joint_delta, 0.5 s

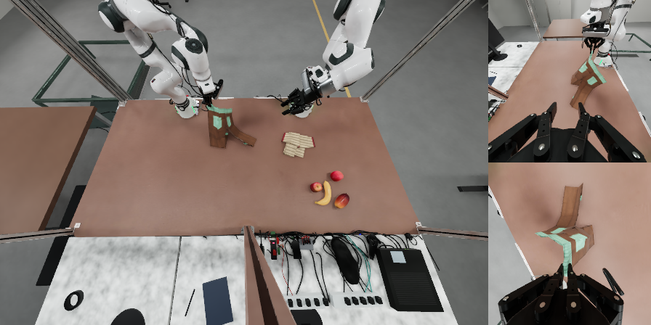R joints 49 -31 4 -139 4 103 -21, 209 -228 336, -7 -5 -100, 95 -30 -5, 11. L joints -25 -33 1 -137 -45 117 82, 357 205 456, 1 -70 -71, -100 -1 0, 51. Camera 877 -12 1040, -35 1 -94, 1 100 0

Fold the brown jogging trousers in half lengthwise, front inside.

R440559528690499406723489 L500500500500500500500499
